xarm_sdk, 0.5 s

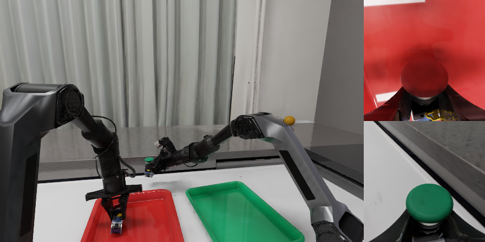R 488 66 94, 52 77 -37, 83 -56 0, 26. L 279 172 37, -15 -8 -99, -8 -99 9, 27. Camera -266 91 434, 96 -20 -21, -20 -98 0
right.set_servo_cartesian([488.4, 65.7, 94.2, 179.5, -68.0, 56.5])
right.set_gripper_position(233)
left.set_servo_cartesian([279.0, 171.8, 36.8, 174.7, 8.1, -5.3])
left.set_gripper_position(234)

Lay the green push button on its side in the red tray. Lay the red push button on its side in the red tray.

right.set_servo_cartesian([488.2, 65.7, 93.9, 179.7, -68.0, 56.3])
right.set_gripper_position(0)
left.set_servo_cartesian([258.2, 173.3, 33.0, 174.2, 14.2, -5.0])
left.set_gripper_position(0)
